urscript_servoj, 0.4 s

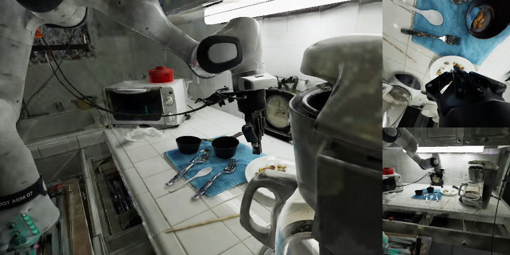R joints -3 26 -24 -102 -2 130 42, 598 -304 75, -1 -20 -98, 89 44 -10, 6. Camera 162 -696 374, 47 81 -36, 85 -52 -7
servoj([-0.0461, 0.4499, -0.4165, -1.7800, -0.0288, 2.2724, 0.7279])
rq_move(239)

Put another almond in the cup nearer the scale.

servoj([0.0250, 0.3752, -0.4072, -1.8717, 0.0363, 2.2671, 0.9260])
rq_move(255)
